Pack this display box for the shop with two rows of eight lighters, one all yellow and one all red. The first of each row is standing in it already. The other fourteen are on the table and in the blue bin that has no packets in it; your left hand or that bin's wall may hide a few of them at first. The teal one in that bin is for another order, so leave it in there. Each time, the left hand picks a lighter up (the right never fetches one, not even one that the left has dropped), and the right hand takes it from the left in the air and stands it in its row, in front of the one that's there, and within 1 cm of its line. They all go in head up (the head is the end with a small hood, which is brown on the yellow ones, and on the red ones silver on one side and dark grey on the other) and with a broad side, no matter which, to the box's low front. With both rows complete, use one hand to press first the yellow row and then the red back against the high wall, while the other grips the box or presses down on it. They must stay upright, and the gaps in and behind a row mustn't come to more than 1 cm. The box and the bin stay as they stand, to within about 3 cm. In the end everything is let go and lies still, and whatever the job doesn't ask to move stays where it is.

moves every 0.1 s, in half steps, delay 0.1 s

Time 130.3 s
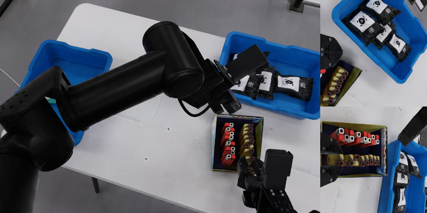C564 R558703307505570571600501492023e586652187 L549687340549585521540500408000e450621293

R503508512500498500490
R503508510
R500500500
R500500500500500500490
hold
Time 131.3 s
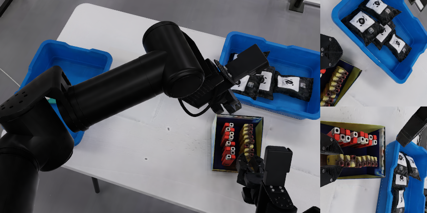C564 R558703310504570572600502493024e586652188 L549687340549585521540500408000e450621293

R502500500500500500506
hold
R502496492 L504504498
R499492482 L508508498
R498484470 L514516493
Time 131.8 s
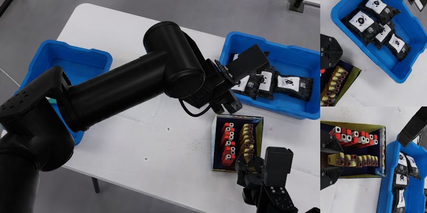C564 R558703308504570571600502493031e586652187 L550687340549584522540500408000e451621293

R498482462 L517524491
R500490466494500498469 L517528489498498502500
R498500472490500499469 L515528491
R501508490490500501479 L510528493
R500518496488500501500 L504526496
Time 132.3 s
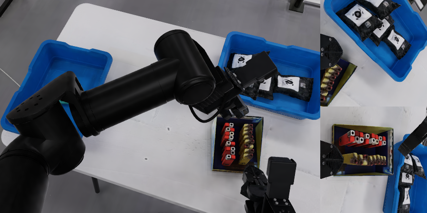C564 R558702300504574568600501493001e586652183 L555691339549585522541500409000e455623292

R504524506490500499500 L498524496
R503524510492500498500 L498522496
R501526516494500500500 L496522496
R499526522 L496522496
R499520522 L496518496
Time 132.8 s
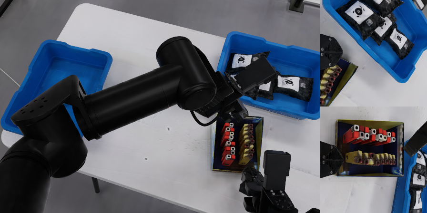C564 R559708302504579562600500493000e585653188 L555695339549584522541500409000e455624292

R497514516 L496516496
R497504510 L494516494
R498500504 L492516494
R496498502 L492516494
R496498502 L492516494
